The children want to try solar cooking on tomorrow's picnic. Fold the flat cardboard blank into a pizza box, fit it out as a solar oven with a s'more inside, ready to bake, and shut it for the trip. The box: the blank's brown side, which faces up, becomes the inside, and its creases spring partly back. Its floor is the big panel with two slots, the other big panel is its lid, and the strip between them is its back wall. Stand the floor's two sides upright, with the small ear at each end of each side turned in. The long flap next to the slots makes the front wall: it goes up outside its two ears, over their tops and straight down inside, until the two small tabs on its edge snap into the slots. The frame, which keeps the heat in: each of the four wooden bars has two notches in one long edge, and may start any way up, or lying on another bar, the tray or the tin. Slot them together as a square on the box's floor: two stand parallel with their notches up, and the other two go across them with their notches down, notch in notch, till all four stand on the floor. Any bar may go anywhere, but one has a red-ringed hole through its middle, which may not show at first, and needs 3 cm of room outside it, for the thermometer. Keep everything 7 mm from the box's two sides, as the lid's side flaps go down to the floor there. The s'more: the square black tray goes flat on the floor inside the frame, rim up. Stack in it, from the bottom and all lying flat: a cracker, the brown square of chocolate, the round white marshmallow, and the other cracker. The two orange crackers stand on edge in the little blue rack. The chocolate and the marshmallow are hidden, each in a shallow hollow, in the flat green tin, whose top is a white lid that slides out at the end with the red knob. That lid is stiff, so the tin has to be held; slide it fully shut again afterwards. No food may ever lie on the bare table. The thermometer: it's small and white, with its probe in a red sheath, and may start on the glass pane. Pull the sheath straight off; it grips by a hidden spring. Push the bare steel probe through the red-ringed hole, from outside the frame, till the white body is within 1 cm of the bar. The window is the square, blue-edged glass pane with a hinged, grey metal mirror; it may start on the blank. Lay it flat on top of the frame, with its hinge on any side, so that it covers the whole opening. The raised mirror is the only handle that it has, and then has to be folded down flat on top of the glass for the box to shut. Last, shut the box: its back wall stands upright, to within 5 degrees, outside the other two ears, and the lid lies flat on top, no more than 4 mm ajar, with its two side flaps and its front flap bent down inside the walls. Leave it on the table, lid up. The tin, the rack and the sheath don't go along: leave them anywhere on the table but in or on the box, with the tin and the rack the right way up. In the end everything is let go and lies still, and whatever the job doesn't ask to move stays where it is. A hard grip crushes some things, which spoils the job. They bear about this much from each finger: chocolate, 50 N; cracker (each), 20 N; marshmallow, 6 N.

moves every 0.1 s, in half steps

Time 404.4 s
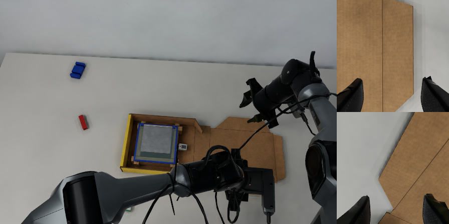C563 R557688345473596508532517407045 L547686295539591513492517402050

R554492494486548501505
R538490496490532499500
R534490494490528499500
R532490494490528499500
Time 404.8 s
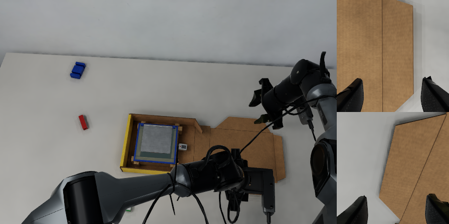C563 R562689345474596508514512402049 L547686295538592513492517402050

R534490494490528501500
R528490494494520500500
R524490494494516500500
R522490495494516500500
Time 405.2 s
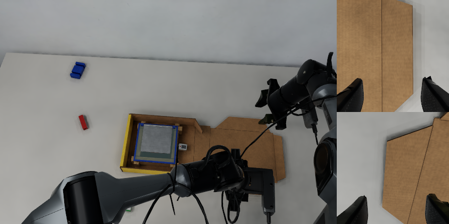C563 R566689345475596508501508400049 L547686294538592512492517402050

R522490493494518500500
R522490493494518498500
R522490493494518498500
R520490493494516498500
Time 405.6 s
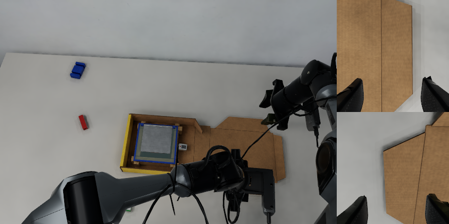C563 R569689345475597508491506401049 L547686294538592512492517402050

R516488493496510500500
R510488493
R508488495
R504488496
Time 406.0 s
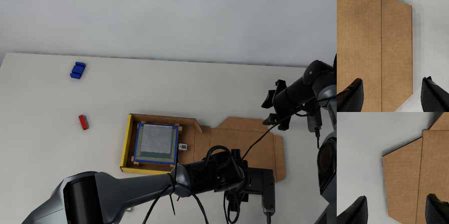C563 R570689344475597508488505401049 L547686294538592512492517402050

R504488496
R504490496
R504492498
R504494500
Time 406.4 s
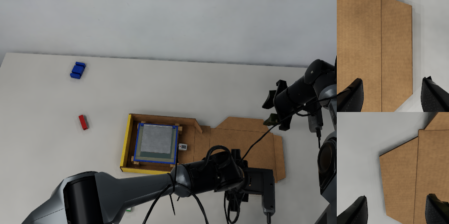C563 R570689344475597506488503401049 L547686294538592512492517402050

R502494500
R500496500
hold
R500496502
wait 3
R500524502496498498500 L502524500
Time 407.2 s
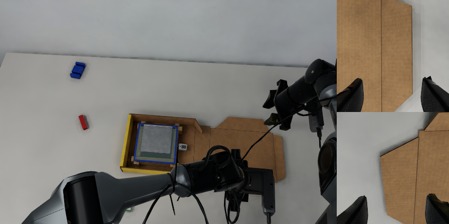C563 R571688344475597507488504401049 L547686294538592512492517402050

R502550504492498499500 L504548500
R502572506490496501500 L506568502
R503588508488496501500 L506578502
R501572508492496501500 L504562500
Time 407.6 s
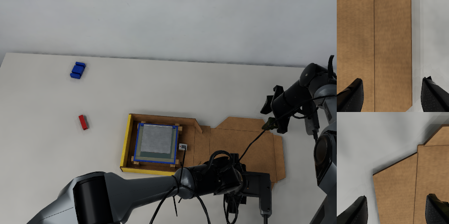C563 R571697343475597500488497401049 L548696294538592512492516402050

R501552508 L502544500
R501538508 L500530500
R498534506 L500524500
R498528496 L501518508
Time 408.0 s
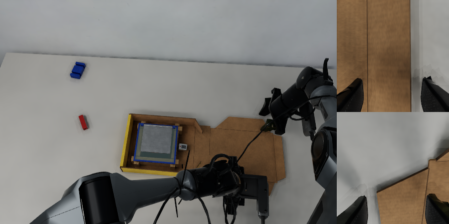C563 R572702344476597500488497401049 L548701294538592512491516402050

R495524486 L501514516
R494520476 L499508522
R494514474 L502502530
R495506486 L502498526
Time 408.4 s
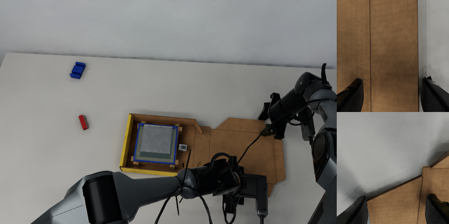C563 R571704342476597499489497401049 L548702295538592511490516402050

R497506492 L499498520
R495500492 L499494516
R495492490 L499490516
R495488486 L497484520
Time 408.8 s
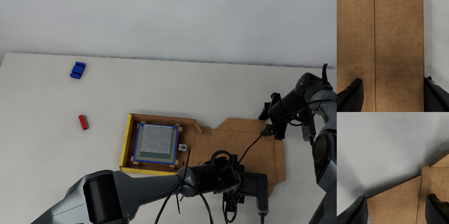C563 R572703341476597500489498401049 L549702296538592511490516402050

R495488480 L498480524
R494486476 L498476530
R494486474 L498472534
R496486474 L498474534498498498496
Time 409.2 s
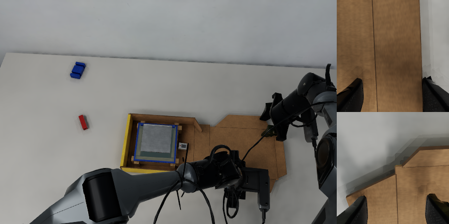C563 R571699339476597501489498401049 L549699298538592511490516402049

R496488476500500502500 L496478530492498501500
R497492478504500502487 L496484528484498501488
R497494480506500502487 L496488526480498501490
R497498484510500499483 L494494526478498503485
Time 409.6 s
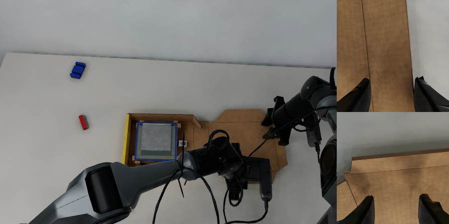C563 R571697334476597501490499401034 L550696301538592503490507401035

R497500488512500499489 L494496524478498503489
R498506498510500499490 L493502518482498503490
R498512504508500501494 L493508509486498503494
R499514508506500502492 L492512501490500503492
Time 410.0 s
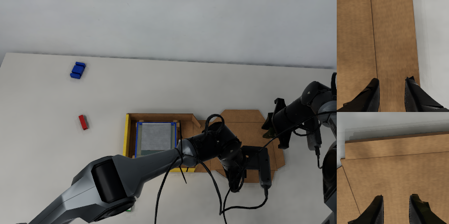C563 R571697334477597506490503401020 L549697304537593494492497400021

R499516508504500502494 L496514494490500501494
R499514512504500502490 L496508494494500500490
R499514516502500502493 L495504492496498500492
R499512518 L493502492
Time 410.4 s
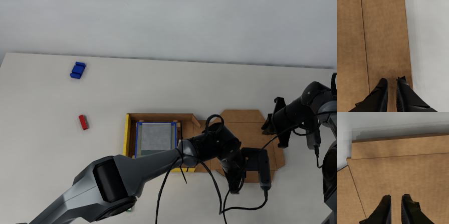C563 R571697335476597507490505401009 L549698302537593491491494401009

R501512514500500500491 L494502494500498502492
R499512508500502500491 L498496496500498500492
R498512504 L500492500
R498512504 L500492502
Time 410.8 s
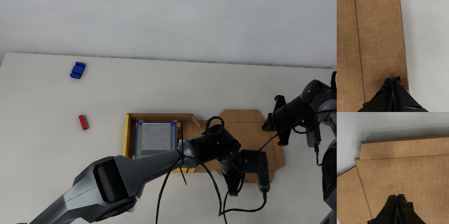C563 R571697337477597508490506401000 L549699301535593490491493401000

R496514504 L500492502
R496514504 L500492502
R498510502 L500492502
R498506502 L500494502
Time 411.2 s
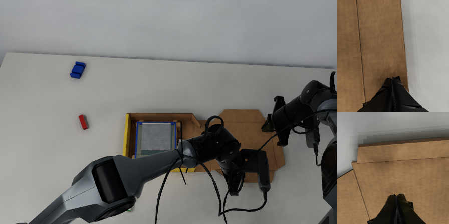C563 R571698336477597507490505401000 L549698301536593491492494401000

hold
hold
hold
hold
R500474500 L498476500
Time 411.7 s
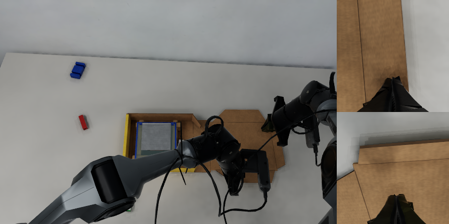C563 R571699337477597508489505401000 L549698302536593491492494401000

R500450498 L498450500
R501442508500500502516 L497442490508502499516
R499440514498498502516 L497442482518502499516
R501456516498498500527 L499460478522502499528
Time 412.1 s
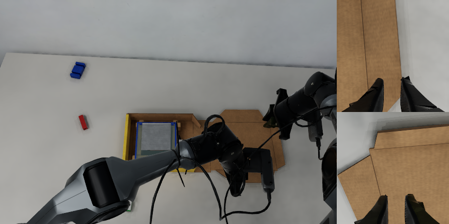C563 R571691340475596509488506401019 L548689300537593496492499400020

R501472514496498498518 L499482478522500499518
R503486510496500498509 L499494482518500499508
R502494502 L499500492512500499500
R500496502494498500518 L500496494512500499518
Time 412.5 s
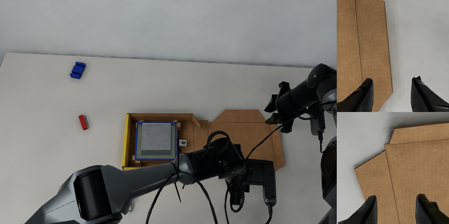C563 R572689343476597510487507401037 L548688296537593504491508401037

R500496504494498500517 L499494492514498499518
R500494506494498500508 L499492490516498497509
R500494504 L501494490514500497500
R500496498 L502496496508500497500
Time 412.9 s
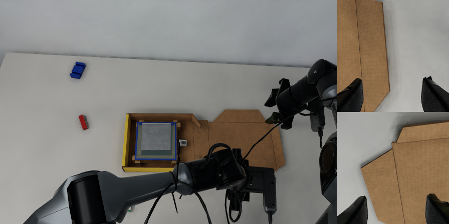C563 R572688345475596509486506401049 L548687294538592511492515402050

R500498494
R499498492
R499498492
R499498492
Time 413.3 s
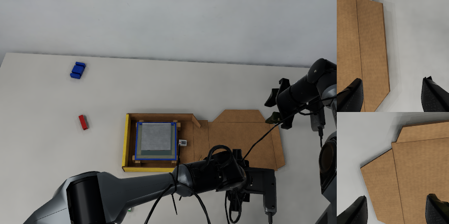C563 R572688345475597508487505401049 L548687294538592512492516402050

R500498494
hold
hold
hold
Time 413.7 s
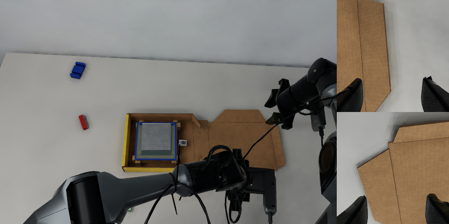C563 R572688344475597507487504401049 L548687295538592512492516402050

hold
R493520520498494498500 L505514514500496500500
R489540541496488498500 L508530530500490500500
R485552549494484500500 L511540539500486500500
R488544537496486500500 L510538535500488502500
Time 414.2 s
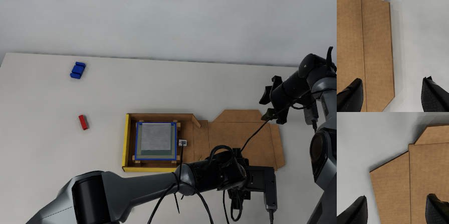C563 R570694350475597503492501400049 L549690297538592514496516401050

R493540520494490500500 L508536530500492502500
R499538510494492500500 L508534524500494500500
R498536506494494500500 L507534518
R498532504494494500500 L507530516
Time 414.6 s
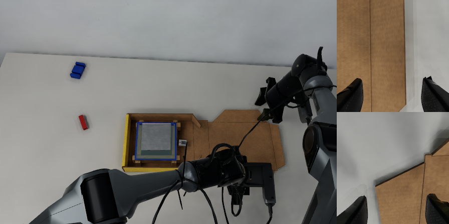C563 R569700353475597499496498400049 L550695300537592515499517401050

R498520502 L503524512
R500510502 L503522510
L503522508
L500528506
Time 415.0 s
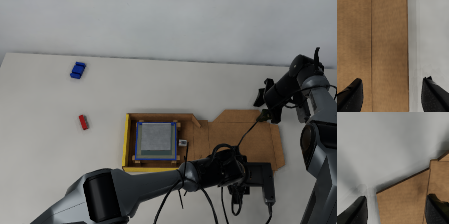C563 R569702353475597498496497400049 L550696301538591515499517401050

L498532506
L496534506
L494532504
L494526504
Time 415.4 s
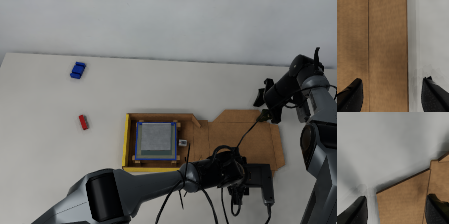C563 R569702353475597497498497400049 L551699301538591515499517401050

L494520506
L494518506
L494518506
L494518504
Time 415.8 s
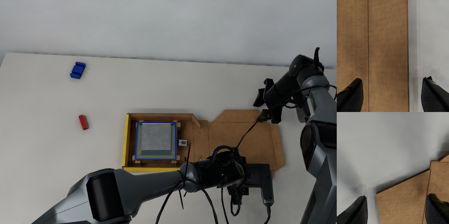C563 R569702353475597497498497400049 L550700301538591515499517401050

L496514502
L496508502
hold
hold
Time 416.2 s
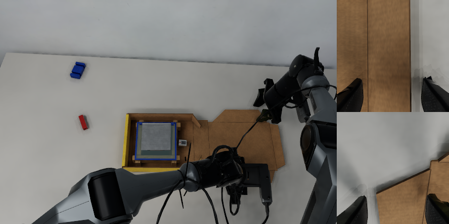C563 R569702353475597497498497400049 L550701302537592515499517401050

hold
R500504500
R500506500
R500510500
R500512500
R500512500
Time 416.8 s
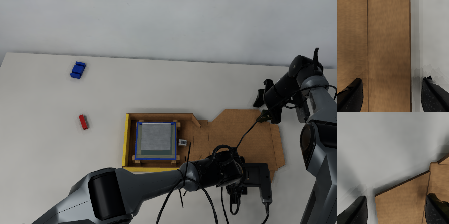C563 R569703353475597497498496400049 L550701302537592515499517401050

R500514502
R500516502
R500516502
R500516502
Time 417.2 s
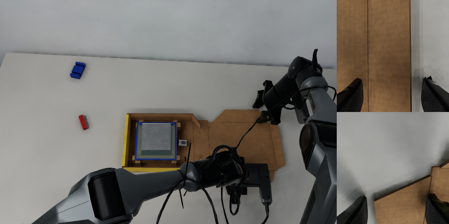C563 R569704353475597496499496400049 L550701302537592515499517401050

R500500500500500500500
R500500500
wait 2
R498502498500500496500 L502500502
R494502496497502490500 L502500504500498500500
R492502495495502488500 L503500508
R488502493495502486500 L505500510
R489502489495502490500 L505498512
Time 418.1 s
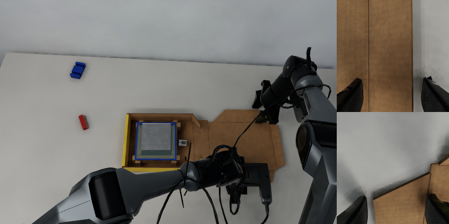C563 R569704352481598495499495400049 L550702302537592515500517401050

R491502485496502496500 L503496514
R495504480 L501496516
R496504476 L501496516
R499504482 L503498512
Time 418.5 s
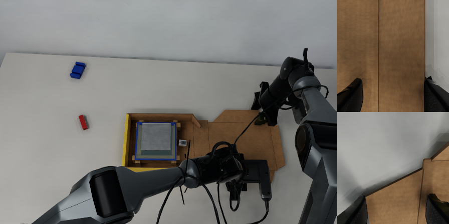C563 R568704351482598494499494400049 L550701304537592516500517401050

R499504486 L504498506
R497502488 L504496504
R497502488 L504496504
R497500486 L502496506
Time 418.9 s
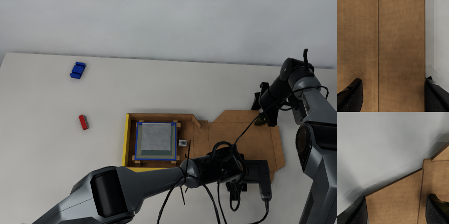C563 R568704350482598495499495400049 L550702304537592515499517401051

R497496486 L502494506
R497492488 L505494508
R497490488 L505494510
R497484486 L503490510
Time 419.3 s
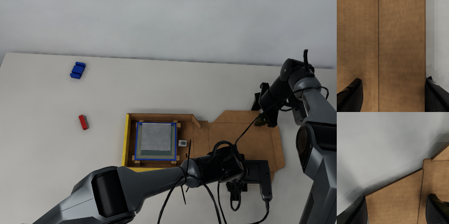C563 R568704350483598495498495400049 L550702304536592514499516401051

R497480484 L503488512
R497478482 L503488514
R497482484 L503488514
R497488484 L501490514
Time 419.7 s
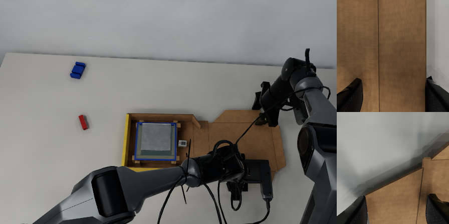C563 R568702350483598496498496400049 L550701304536592514499516401051

R497492486 L501492514
R497492486 L501492514
R497492486 L501492512
R497492486 L501494512
R497492486 L501494512
R497496486 L501494510
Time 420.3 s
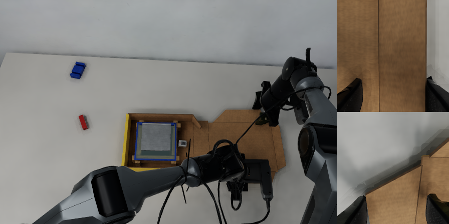C563 R568701350483598496498496400049 L550701304536592514499515401051

R497498488 L503494510
R497500488 L503494510
R497500488 L501496508
R497500488 L500496506
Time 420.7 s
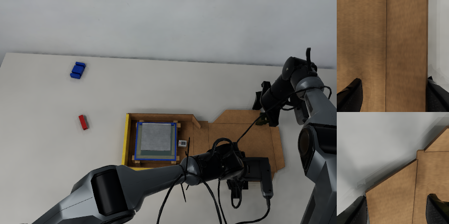C563 R568701349483598496498495400050 L551700305537592514500516401051

R497500490
R497502490 L499500492
R499502492 L499502488
R500502494 L501502486
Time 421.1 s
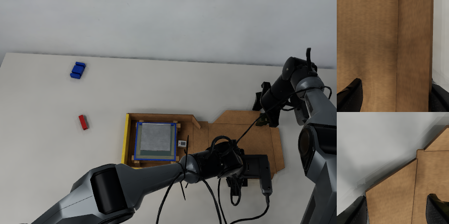C563 R568701349482598495498494400050 L550700307537591516501517401051

L501500488
L501500488
L499502490
L499502492
L500500494
L500500494
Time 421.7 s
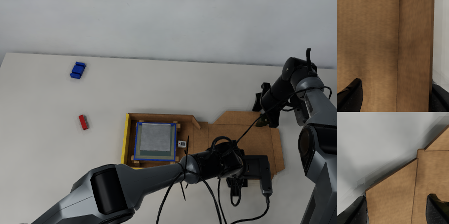C563 R568701348482598494498493400050 L550700306537592515501516401051

L500500496
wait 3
R500502506502504498500
R501504510502508498500
R503510510502508498500
